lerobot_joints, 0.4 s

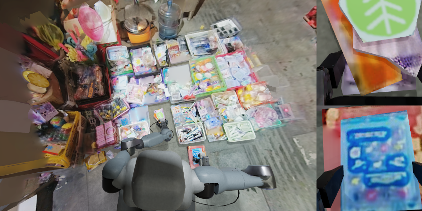R joints -41 14 -80 107 75 20 31, 151 -354 73, 43 6 -90, 11 -99 -1, 86. L joints 35 -87 49 -53 -82 -13 -58, 487 -4 13, 62 17 -77, 31 -95 5, 75. Camera 71 3 1504, 36 2 -93, 5 -100 0
{"right_j1.pos": -40.6, "right_j2.pos": 13.6, "right_j3.pos": -79.8, "right_j4.pos": 106.7, "right_j5.pos": 75.1, "right_j6.pos": 20.2, "right_j7.pos": 31.3, "right_grip.pos": 85, "left_j1.pos": 35.2, "left_j2.pos": -87.1, "left_j3.pos": 48.7, "left_j4.pos": -53.3, "left_j5.pos": -81.7, "left_j6.pos": -12.7, "left_j7.pos": -58.4, "left_grip.pos": 74}

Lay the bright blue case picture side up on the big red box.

{"right_j1.pos": -40.7, "right_j2.pos": 13.8, "right_j3.pos": -79.8, "right_j4.pos": 106.8, "right_j5.pos": 75.1, "right_j6.pos": 20.2, "right_j7.pos": 31.5, "right_grip.pos": 100, "left_j1.pos": 35.3, "left_j2.pos": -87.3, "left_j3.pos": 48.8, "left_j4.pos": -52.8, "left_j5.pos": -81.7, "left_j6.pos": -13.0, "left_j7.pos": -58.3, "left_grip.pos": 100}
